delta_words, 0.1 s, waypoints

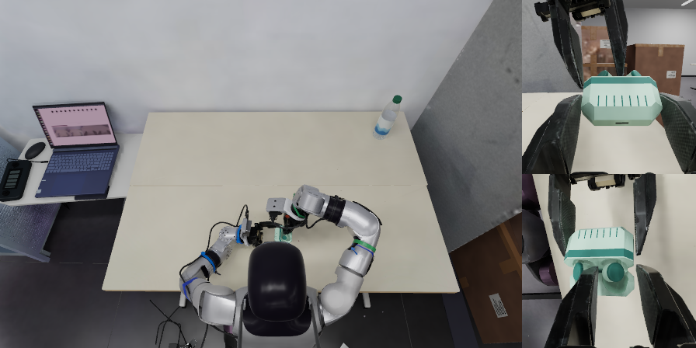R 63 890 342, -30 94 -17, 14 22 97, 25. L 39 911 328, 95 -31 -8, -9 0 -100, 53. Camera 1049, -2 85 52, 100 2 0

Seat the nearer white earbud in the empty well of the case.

R right 10 up 10 near 3 tipaway 0 close 1 L up 1 away 1 tipaway 0 close 15
